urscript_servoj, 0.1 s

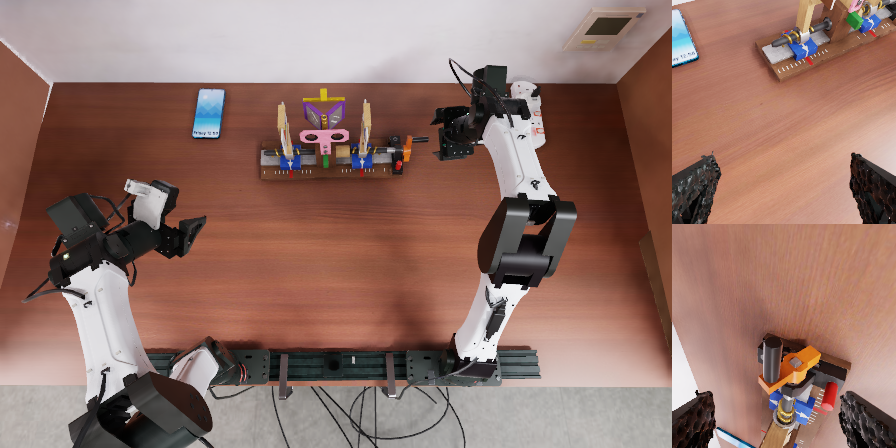R joints -4 125 107 -52 -18 79, 509 -231 126, 36 29 -89, -91 -12 -40, 61. L joints 33 71 55 -49 45 50, 287 298 210, 64 -42 -64, -48 -87 9, 69. Camera 38 5 903, 31 0 -95, 0 -100 0
servoj([-0.0653, 2.1835, 1.8755, -0.9004, -0.3133, 1.3766]) # right
rq_move(77) # right
servoj([0.5821, 1.2312, 0.9532, -0.8555, 0.7916, 0.8799]) # left
rq_move(55) # left

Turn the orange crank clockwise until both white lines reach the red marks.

servoj([-0.0899, 2.0593, 1.7645, -0.8819, -0.3457, 1.1320]) # right
rq_move(53) # left
